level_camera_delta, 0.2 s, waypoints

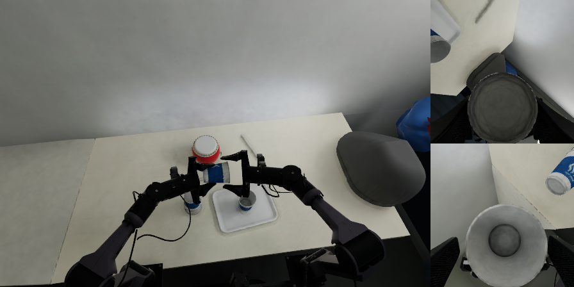R 26 752 391, -90 33 27, 7 73 -68, 99. L -28 754 384, 76 41 51, -6 -73 68, 63. Camera 1067, -1 83 56, 100 2 0

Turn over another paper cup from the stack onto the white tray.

R492506506500500499501 L501500500500500499489
